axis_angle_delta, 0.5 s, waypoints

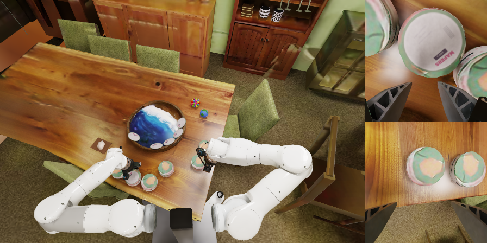R 344 -145 129, 19 5 -98, 91 -39 15, 81. L 345 318 65, 21 -8 -97, -3 100 -9, 38. Camera -117 -8 1259, 56 1 -83, -1 -100 -2

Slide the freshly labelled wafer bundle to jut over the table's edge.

left position: 0.2 -0.1 -3.8; rotation: 0.47 0.39 -0.79 11.0; gripper: 4.0
